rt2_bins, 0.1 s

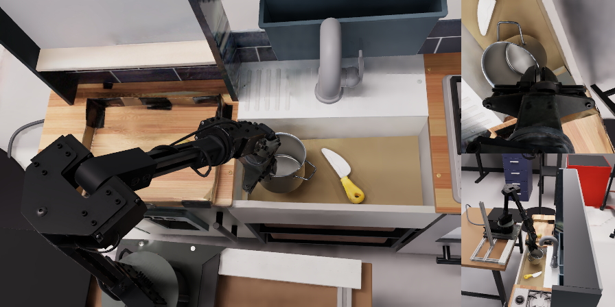R 213 -147 13, 0 0 -100, -91 42 0, 9. Camera 10 -251 700, 31 23 -92, 11 -97 -20

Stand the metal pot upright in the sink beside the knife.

0 128 127 125 128 127 128 255
